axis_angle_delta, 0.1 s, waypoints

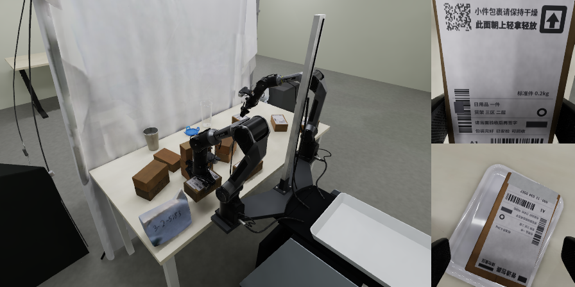R 386 -249 190, 46 1 -89, 24 -96 11, 99. L 162 308 114, 8 1 -100, -100 -2 -8, 84. Camera -414 759 815, 60 -57 -56, -69 -73 0

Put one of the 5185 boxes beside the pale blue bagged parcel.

right position: -0.3 -1.1 -2.0; rotation: 0.27 0.64 -0.72 28.4; gripper: 9.9
left position: -1.9 0.9 -4.0; rotation: 0.03 0.95 -0.29 4.9; gripper: 6.8
